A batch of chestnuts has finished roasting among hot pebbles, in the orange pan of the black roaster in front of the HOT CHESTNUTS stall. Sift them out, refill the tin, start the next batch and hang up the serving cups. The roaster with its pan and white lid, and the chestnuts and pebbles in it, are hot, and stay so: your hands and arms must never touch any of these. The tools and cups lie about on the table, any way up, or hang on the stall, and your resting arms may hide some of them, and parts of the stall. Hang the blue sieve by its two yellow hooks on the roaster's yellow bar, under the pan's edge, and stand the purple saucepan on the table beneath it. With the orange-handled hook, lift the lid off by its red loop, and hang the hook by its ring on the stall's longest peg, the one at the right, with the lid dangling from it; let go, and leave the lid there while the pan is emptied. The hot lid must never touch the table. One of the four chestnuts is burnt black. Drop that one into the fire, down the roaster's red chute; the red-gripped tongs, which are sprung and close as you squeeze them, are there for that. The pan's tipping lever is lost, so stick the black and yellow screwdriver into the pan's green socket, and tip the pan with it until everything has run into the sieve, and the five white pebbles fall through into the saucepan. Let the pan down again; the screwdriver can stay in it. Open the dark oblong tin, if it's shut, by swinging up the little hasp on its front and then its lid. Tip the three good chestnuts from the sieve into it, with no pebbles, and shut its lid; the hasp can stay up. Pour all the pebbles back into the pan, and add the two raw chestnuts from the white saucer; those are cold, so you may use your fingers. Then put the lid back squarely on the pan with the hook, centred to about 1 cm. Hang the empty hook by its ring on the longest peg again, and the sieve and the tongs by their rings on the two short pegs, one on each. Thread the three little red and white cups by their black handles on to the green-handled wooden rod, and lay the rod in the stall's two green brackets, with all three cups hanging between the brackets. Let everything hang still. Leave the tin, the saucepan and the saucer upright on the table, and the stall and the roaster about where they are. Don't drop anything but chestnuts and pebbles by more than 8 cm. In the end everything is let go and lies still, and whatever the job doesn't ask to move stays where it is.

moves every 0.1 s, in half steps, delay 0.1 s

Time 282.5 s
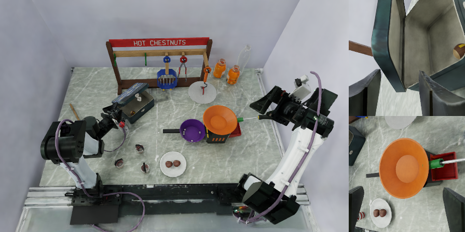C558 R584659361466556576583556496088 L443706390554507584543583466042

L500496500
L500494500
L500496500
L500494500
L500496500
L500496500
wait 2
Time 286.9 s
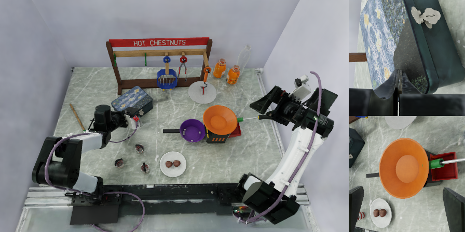C558 R584659361466556576583556496088 L451713389549543576527576441000

L505518497
L504516498
L504514498
L504514495
L504514493
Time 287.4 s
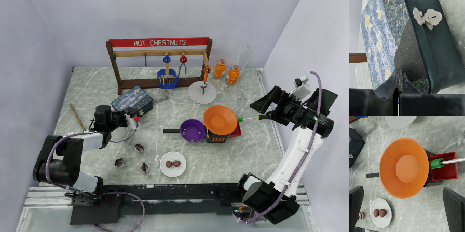C558 R584659361466556576583556496088 L452713390549542577527576441000

L502514491
L502514491
L502514491
L502514491
L502514491
L502514491
L502514491
L501510480486500498500
L501506472477500499500
L514472475480504496540
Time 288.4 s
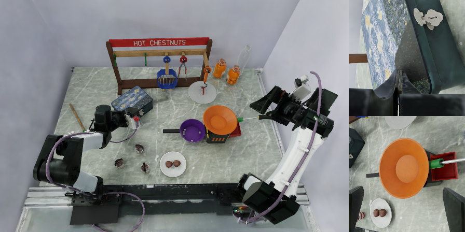C558 R584659361466556576583556496088 L452713389549542576527576441000

L524442484485506493540
L532446491487506491540
L533472486484508491519
L532476491487506491515
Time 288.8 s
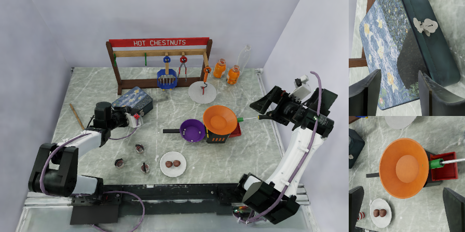C558 R584659361466556576583556496088 L455709387553546571527570434045

L533482489485506490508
L543488481481510489500
L550488480478512486500
L558482482478514483500
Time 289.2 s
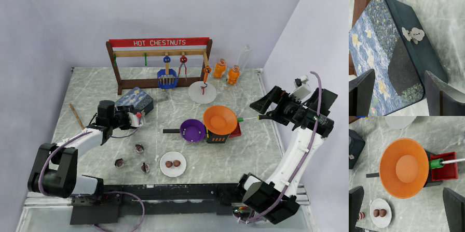C558 R584659361466556576583556496088 L460711383557552563527560425056

L564458500485512481500
L574446509489514480500
L581444510488516477500
L578450507488516477500
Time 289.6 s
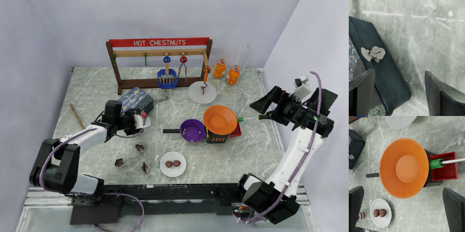C558 R584659361466556576583556496088 L469715377565559547525542413056

L573452508488514477500
L573448508488514477500
L577444506487514475500
L588442505485518471500
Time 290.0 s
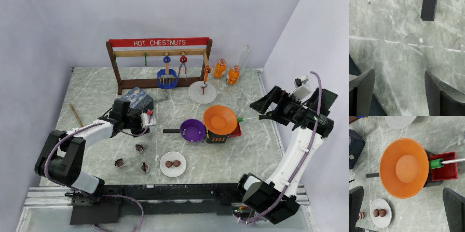C558 R584659361466556576583556496088 L480717372574560530521522405056

L590442504485518471500
L573444511493514475500
L565448514496512478500
L557452520499510480500
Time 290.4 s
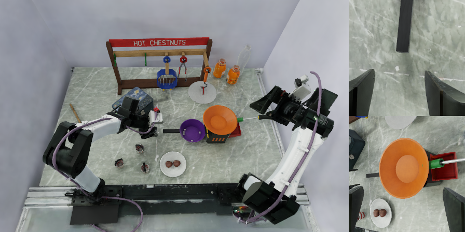C558 R584659361466556576583556496088 L489717368580558517516506401056

L556454525500510482500
L553456528503510481500
L540450530509506484500
L536452532513506485500
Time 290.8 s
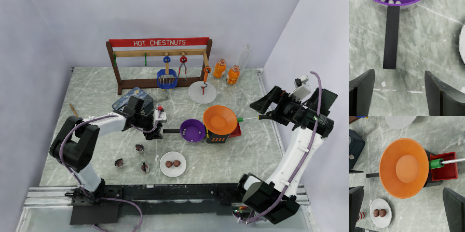C558 R584659361466556576583556496088 L494719366582556507512494401056

L535452536515504486500
L535454539516506488500
L537458540516504488500
L534458540516504488500
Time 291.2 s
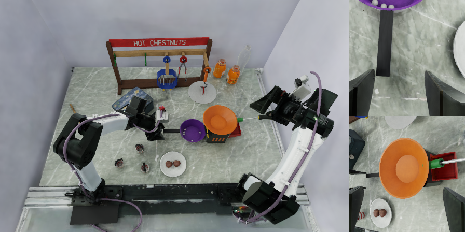C558 R584659361466556576583556496088 L496720366583555503511489401056

L534458537516504488500
L531454540519504487500
L527448542522504487500
L524446542525504487500
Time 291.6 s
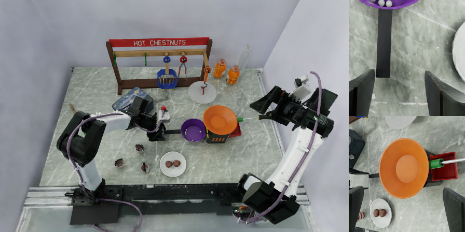C558 R584659361466556576583556496088 L498722365583556501511486402056

L524446542525504487500
L524446542525504487500
L521452537523504488500
L513464527518502492500
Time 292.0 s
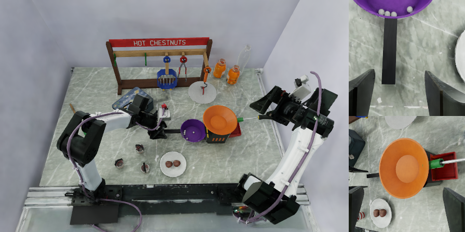C558 R584659361466556576583556496088 L499719368585553502510489401056

L507480514512502495500
L503486508508500497500
L500488506507500498500
L500490503
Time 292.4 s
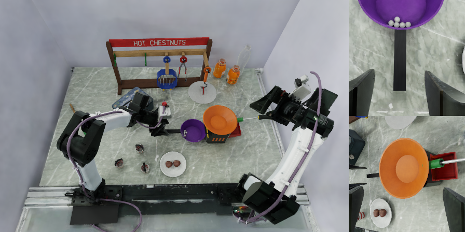C558 R584659361466556576583556496088 L501716370586551504509494401056

L499492502
L498496499
hold
hold
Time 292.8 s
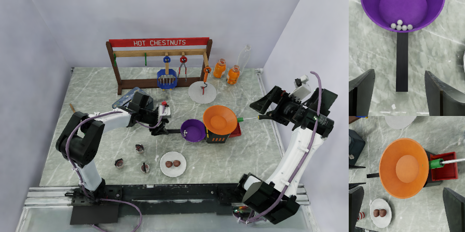C558 R584659361466556576583556496088 L501715370586550505508496400056

L498504499
L498506499
L498506499
L498504499
L498504499
L498504499
L498504499
L513510506501498498490
L528516517505494497490
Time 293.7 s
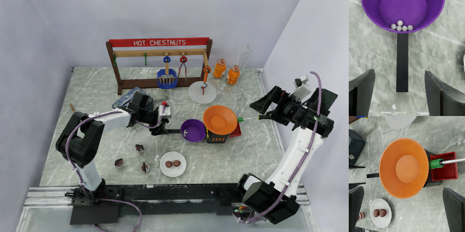C558 R584659361466556576583556496088 L501715370587550505508496400055

L543534514504496498492
L550558509
L544580501492496506500
L538582496489496506500
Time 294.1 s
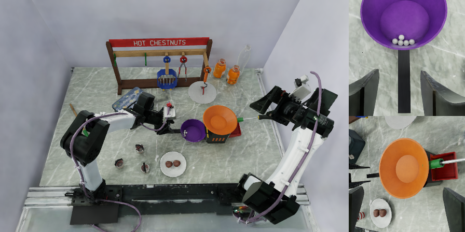C558 R584659361466556576583556496088 L509718370588548505506499400046

L520560501492494506500
L509536508495494503500
L501520511497494503500
L498516511499494502500
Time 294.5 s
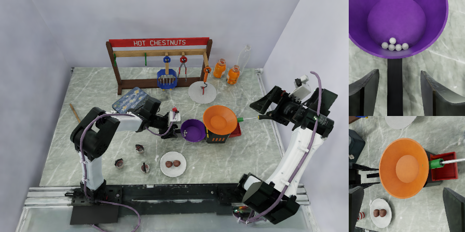C558 R584659361466556576583556496088 L512724369587549503506496400046

L496518510497494503500
L496518510497494503500
L495522503496496505460
L494518498496498505460
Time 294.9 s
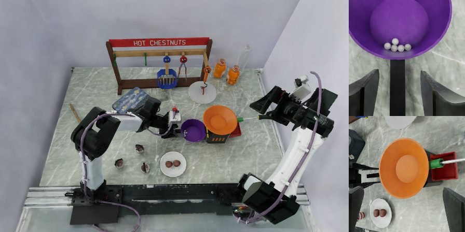C558 R584659361466556576583556496088 L512724370587549504507496400040

L484506494496500505467
L472498489495502503485
L460486489495502503485
L449472485495502503485
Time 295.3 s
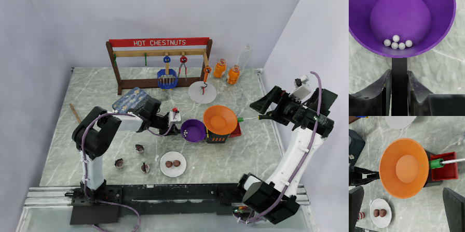C558 R584659361466556576583556496088 L512725370586550504507496400016

L443458490496500502490
L448444492501500498490
L468452488504504495490
L483464483502508494490
